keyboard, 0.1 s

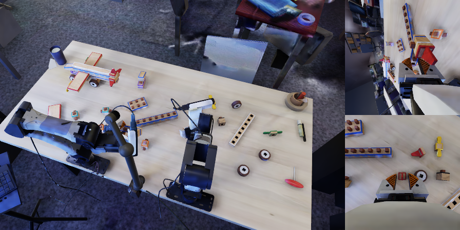R 97 1016 554, -17 76 62, 96 -1 28, 47. L -232 926 510, 27 63 72, -5 76 -65, 31. Camera 1037, 0 85 53, 100 0 0

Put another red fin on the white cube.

R> x44 L> x31
